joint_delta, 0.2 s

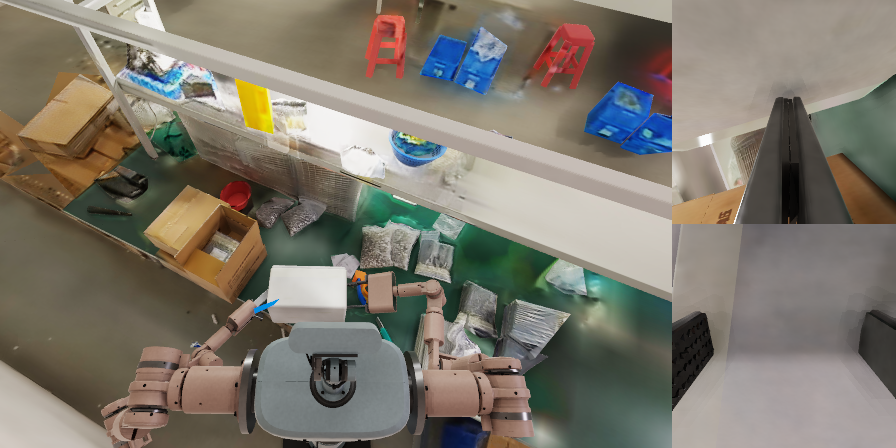R joints -82 91 102 -75 60 92 72, 415 -73 102, 7 89 -45, -99 1 -13, 82. L joints 89 58 -34 -86 -54 -22 132, 419 250 94, 78 -60 -18, 0 30 -95, 0. Camera -127 14 1442, 55 -2 -84, 1 -100 3

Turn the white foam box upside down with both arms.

R500500500500500499499500 L499500500500500500499500
